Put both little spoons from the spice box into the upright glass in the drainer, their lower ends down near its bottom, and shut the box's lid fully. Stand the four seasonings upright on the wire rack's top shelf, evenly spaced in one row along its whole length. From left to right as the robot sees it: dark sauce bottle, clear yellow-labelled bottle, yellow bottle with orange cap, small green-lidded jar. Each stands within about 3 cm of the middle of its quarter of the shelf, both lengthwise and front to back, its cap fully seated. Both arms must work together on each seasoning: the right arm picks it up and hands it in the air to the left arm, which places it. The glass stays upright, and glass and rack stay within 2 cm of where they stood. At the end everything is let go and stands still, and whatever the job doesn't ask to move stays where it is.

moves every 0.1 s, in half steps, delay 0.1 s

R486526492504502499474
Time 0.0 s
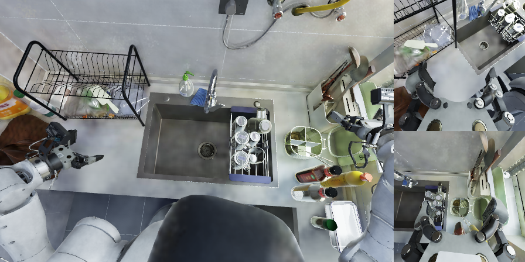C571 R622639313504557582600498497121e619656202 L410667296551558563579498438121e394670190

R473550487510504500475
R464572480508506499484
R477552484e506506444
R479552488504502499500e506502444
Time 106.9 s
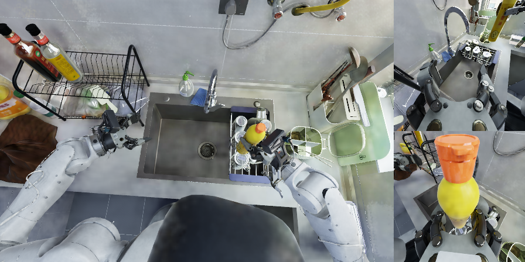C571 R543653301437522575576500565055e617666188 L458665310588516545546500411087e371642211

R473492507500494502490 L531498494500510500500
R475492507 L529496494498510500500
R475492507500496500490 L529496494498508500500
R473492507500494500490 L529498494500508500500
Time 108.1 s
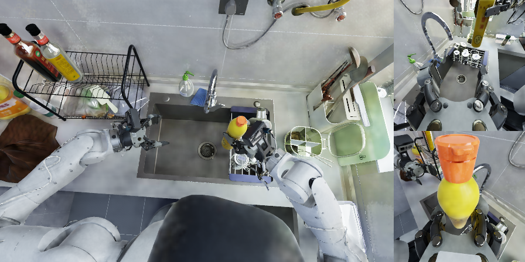C571 R528648304430521569570500571055e611670202 L476663306595516528529500404087e369634228

R470494504500494500490 L529500494500510500500
R471494506 L528500495500510502500
R472494505500496500490 L524502499500508502500
R470494504500494500490 L523500502500506502500
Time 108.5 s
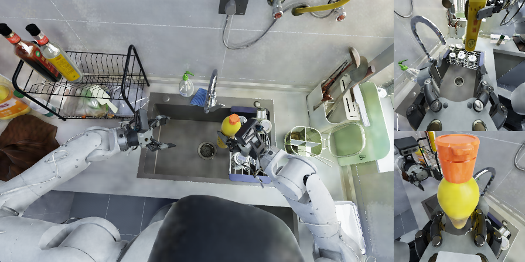C571 R522647305429521567568500573055e609671207 L483662304596516521522500402087e370629236

R472494505 L525502501498506502500
R472494503500496500490 L523500502498506500500
R482496501 L511504504
R482498503500496500490 L509506504500504502500
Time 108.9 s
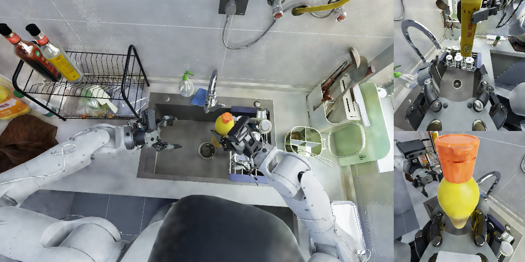C571 R517646305427521565566500575055e607672211 L488661303597515516516500401087e372624243

R482498503 L513504504
R478498502 L515504503500504502500
R480498502500496500490 L514504501498506502500
R482498499 L513506504
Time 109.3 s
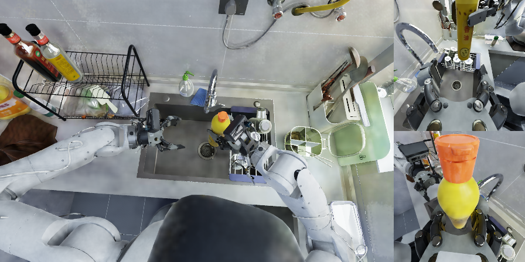C571 R514645306426521564565500576055e605672213 L492661302598515513513500401087e374620248

R484498501 L509504504500502502500
R484500501 L509502504500504502500
R486500501500496500490 L507502507
R488500500 L507502507500502500500
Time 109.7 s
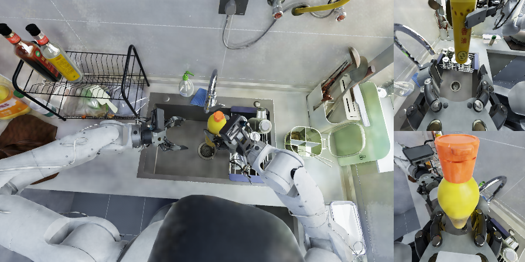C571 R512645306425521562564500577055e604672215 L495661301598516509510500400087e376616252

R488500502 L505502507
R488500500 L505504507500502502500
R490500502 L503502507
R490500502500498500490 L505500507
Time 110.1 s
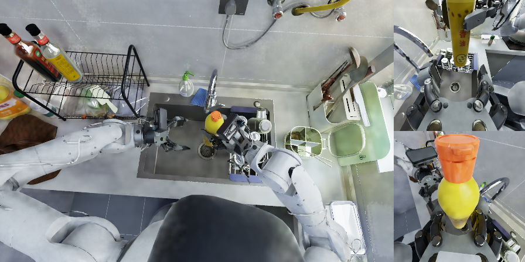C571 R510645306424521561563500578055e603672217 L497661301598516507507500400087e378614255

R488500502 L505502507500502500500
R488500500 L505502505
R488498500500498500490 L505504505
R490498500 L505502505500502502500
